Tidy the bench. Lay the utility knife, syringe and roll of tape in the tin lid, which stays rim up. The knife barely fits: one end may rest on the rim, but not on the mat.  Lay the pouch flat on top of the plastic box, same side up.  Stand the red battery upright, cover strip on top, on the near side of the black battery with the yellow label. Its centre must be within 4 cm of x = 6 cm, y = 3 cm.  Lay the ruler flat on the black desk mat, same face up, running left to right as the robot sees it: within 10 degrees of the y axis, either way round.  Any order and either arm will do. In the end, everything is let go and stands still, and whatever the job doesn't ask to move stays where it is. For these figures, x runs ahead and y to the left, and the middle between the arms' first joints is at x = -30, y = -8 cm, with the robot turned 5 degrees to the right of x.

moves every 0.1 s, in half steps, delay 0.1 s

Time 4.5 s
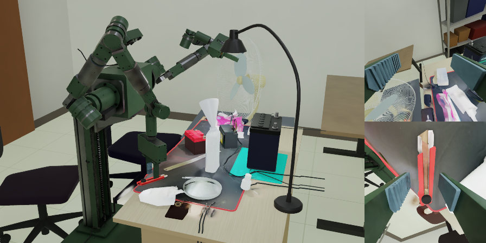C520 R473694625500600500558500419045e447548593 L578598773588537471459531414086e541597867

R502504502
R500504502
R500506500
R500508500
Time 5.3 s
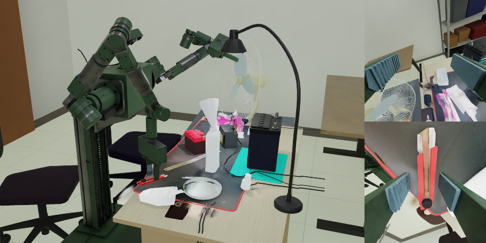C520 R473696626500600500558500419045e450549595 L578598773588537471459531414086e541597867

R500506500
R500506500
R500506500
hold
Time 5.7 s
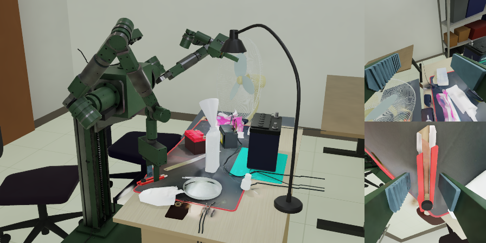C520 R473697626500600500558500419045e451550595 L578598773588537471459531414086e541597867

R500502500
R500504500
R500504500
R500504500
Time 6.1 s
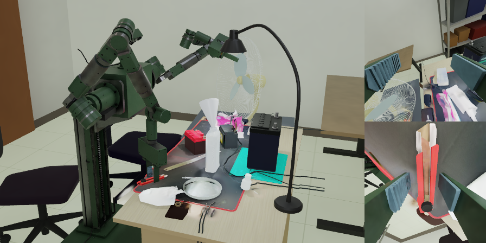C520 R473698626500600500558500419045e452550596 L578598773588537471459531414086e541597867

R500504500
R500504500
R500504500
R500504500
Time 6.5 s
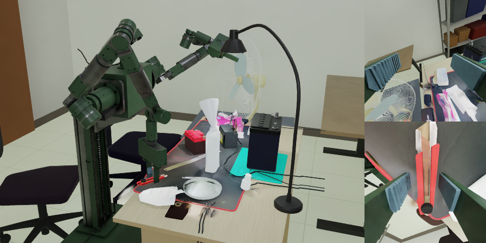C520 R473699626500600500558500419045e453550596 L578598773588537471459531414086e541597867

R500504500
R500500500
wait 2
R500498500
R500496500
hold
R500498500500500500466
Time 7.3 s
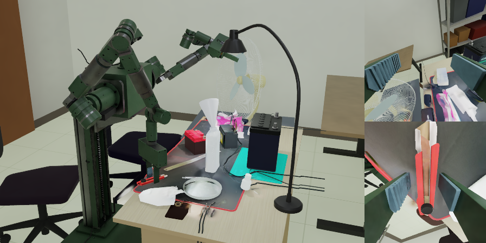C520 R473699626500600500558500419046e453551596 L578598773588537471459531414086e541597867

R500500500500500500466
R500500500500500500481
R500500500500500500484
R500500500500500500484
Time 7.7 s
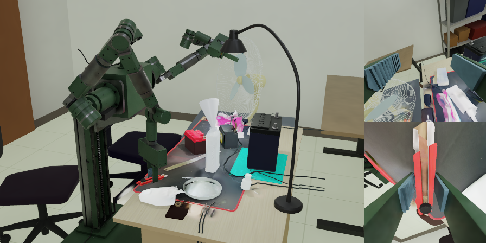C520 R473699625500600500558500419029e452550596 L578598773588537471459531414086e541597867

R500500500500500500484
R500484500
R502470500
R518458493500506500490
R530454489500512500490
R537460488500514498490
